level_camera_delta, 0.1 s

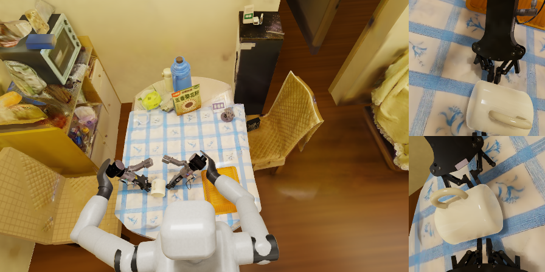R -242 1332 487, -70 66 -28, 15 52 84, 6. L -351 1327 491, 51 86 -2, 29 -20 -94, 7. Camera 1373, -2 85 53, 100 3 0

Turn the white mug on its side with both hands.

R492499495499499503502 L513503498499502497501
